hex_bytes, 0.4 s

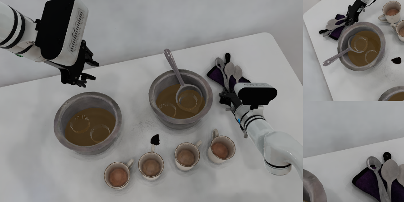R 246 766 440, -9 57 82, 100 5 8, 14. L -128 480 328, 36 89 27, -20 36 -91, 24. Camera 801, 0 88 47, 100 0 0

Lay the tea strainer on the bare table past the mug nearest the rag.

7F58017F67ED80280D89A8008008008008008009EB
